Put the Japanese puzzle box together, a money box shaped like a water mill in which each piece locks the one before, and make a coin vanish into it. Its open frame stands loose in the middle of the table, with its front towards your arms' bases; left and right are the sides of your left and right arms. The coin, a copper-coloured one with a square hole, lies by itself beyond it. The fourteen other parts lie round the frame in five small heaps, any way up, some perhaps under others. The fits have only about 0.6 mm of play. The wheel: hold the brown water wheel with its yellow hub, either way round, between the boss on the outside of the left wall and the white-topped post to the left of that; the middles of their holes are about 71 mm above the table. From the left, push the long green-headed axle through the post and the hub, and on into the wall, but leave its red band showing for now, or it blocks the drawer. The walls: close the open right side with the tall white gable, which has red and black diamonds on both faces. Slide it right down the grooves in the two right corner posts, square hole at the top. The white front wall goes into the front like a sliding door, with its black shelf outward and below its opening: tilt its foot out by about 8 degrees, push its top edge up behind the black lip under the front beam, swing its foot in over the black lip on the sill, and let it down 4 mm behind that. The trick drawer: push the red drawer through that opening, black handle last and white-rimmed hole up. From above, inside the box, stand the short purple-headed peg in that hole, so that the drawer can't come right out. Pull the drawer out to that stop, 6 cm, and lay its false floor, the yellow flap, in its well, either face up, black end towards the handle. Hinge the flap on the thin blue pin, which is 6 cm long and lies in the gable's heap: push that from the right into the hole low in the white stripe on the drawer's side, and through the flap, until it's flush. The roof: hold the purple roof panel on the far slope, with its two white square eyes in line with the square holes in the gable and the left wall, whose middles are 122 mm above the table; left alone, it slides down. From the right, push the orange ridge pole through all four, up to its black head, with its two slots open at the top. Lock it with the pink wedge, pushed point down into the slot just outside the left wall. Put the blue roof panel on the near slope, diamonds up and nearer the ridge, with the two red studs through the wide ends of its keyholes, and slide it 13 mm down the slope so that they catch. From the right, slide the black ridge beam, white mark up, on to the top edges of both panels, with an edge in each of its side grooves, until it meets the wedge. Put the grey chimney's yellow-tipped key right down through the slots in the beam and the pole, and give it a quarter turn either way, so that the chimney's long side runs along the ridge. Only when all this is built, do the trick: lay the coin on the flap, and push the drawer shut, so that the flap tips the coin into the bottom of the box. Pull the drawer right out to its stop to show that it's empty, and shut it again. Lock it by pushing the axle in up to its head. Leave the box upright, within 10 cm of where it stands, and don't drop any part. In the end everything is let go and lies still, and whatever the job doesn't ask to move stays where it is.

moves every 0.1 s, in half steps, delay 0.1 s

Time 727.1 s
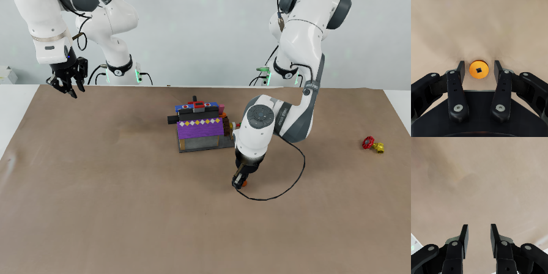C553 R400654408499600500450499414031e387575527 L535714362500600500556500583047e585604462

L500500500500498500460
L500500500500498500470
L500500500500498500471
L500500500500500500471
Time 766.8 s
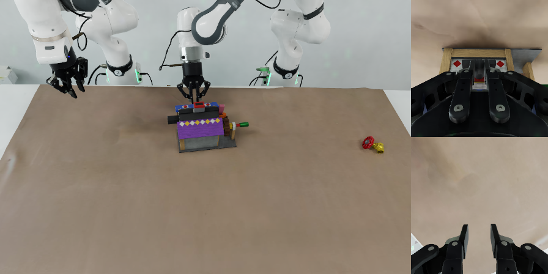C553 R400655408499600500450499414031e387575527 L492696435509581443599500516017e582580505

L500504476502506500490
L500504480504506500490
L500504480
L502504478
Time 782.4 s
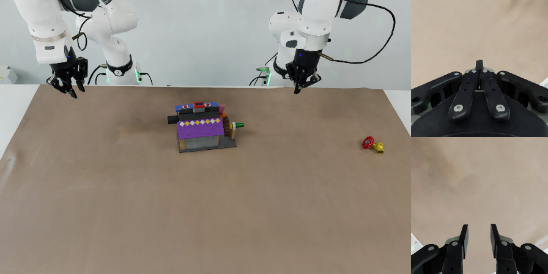C553 R400654408499600500450499414031e387575527 L584658421505599491439510578000e606579544

L538474519508476512500
L528482518508480512500
L524488516506482512500
L520492514506486510500
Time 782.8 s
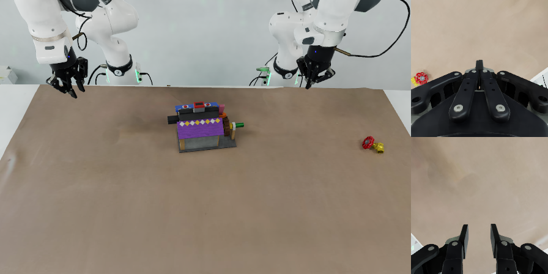C553 R400654408499600500450499414031e387575527 L590655423505600496430506571000e605579544

L516494510504488510500
L512494510504488510500
L512494508504488510500
L512494508504490510500
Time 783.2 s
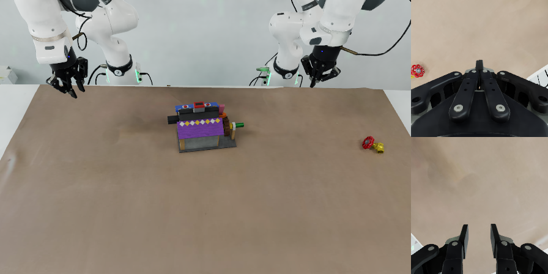C553 R400654408499600500450499414031e387575527 L594655424505600498426505567000e605579544

L508496506504492510500
L502498504502494510500
L496498502502496510500
L494498502502498510500
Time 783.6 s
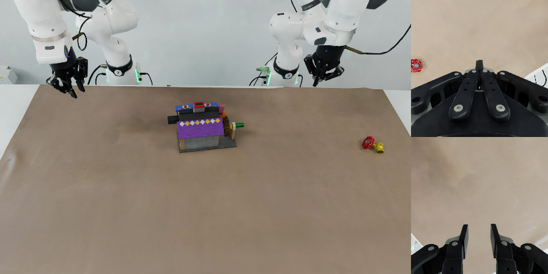C553 R400654408499600500450499414031e387575527 L596654424504600500423504564000e605579544

L492498502502500510500
L492500500500500510500
L496500500500500508500
hold
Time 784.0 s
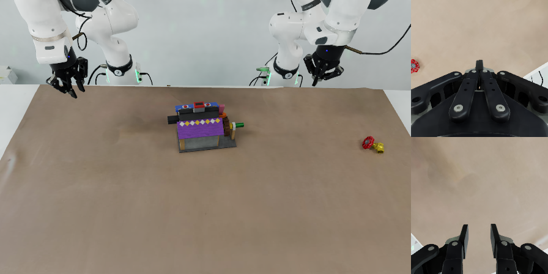C553 R400654408499600500450499414031e387575527 L595654425501600500422501563000e605579544

hold
hold
hold
hold
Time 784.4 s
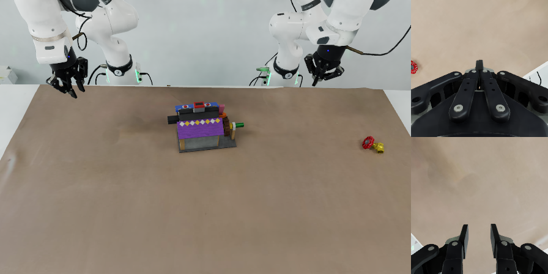C553 R400654408499600500450499414031e387575527 L595654425500600500423500564000e605579544

hold
R500500500500500500540 L500500500500500500540
R500500500500500500540 L500500500500500500540
R500500500500500500540 L500500500500500500540
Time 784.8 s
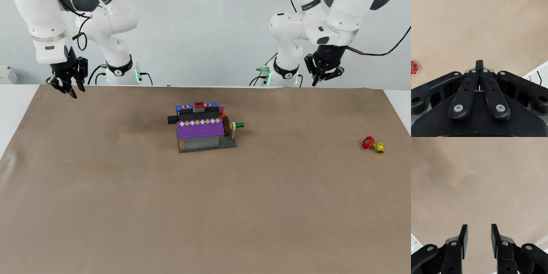C553 R400654408499600500450499414046e387575527 L595654425500600500423500564014e605579544

R500500500500500500540 L500500500500500500540
R500500500500500500528 L500500500500500500540
R500500500500500500515 L500500500500500500540
L500500500500500500534
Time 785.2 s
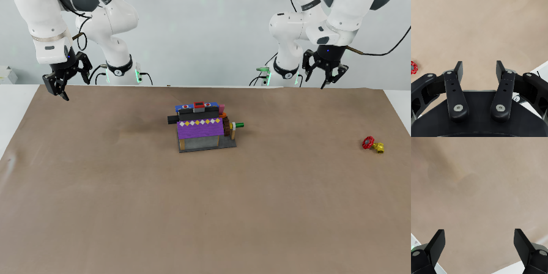C553 R400654408499600500450499414087e387575527 L595654425500600500423500564066e605579544

L500500500500500500521
L500500500500500500508
hold
hold
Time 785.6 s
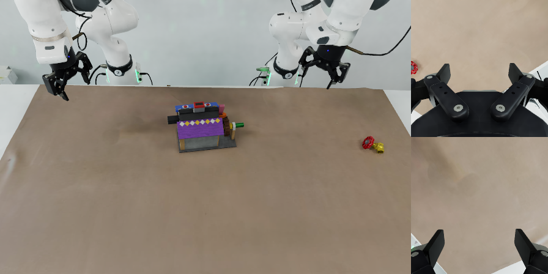C553 R400654408499600500450499414087e387575527 L595654425500600500423500564087e605579544

hold
hold
hold
hold
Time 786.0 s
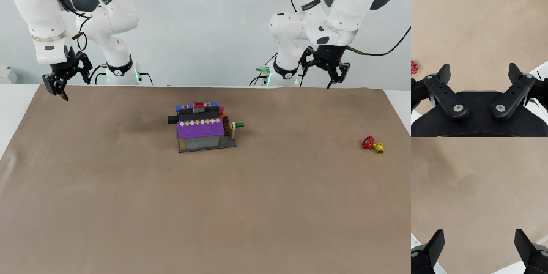C553 R400654408499600500450499414087e387575527 L595654425500600500423500564087e605579544

hold
hold
hold
hold
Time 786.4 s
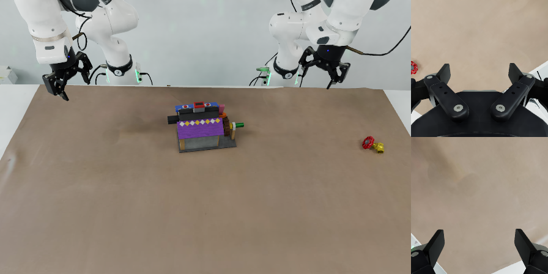C553 R400654408499600500450499414087e387575527 L595654425500600500423500564087e605579544

hold
hold
hold
hold
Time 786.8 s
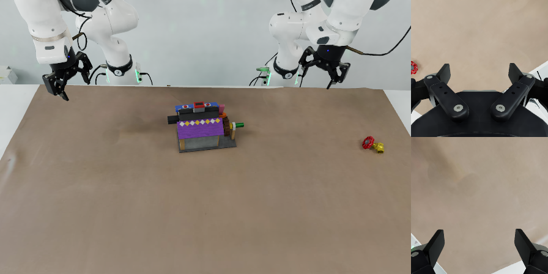C553 R400654408499600500450499414087e387575527 L595654425500600500423500564087e605579544

done
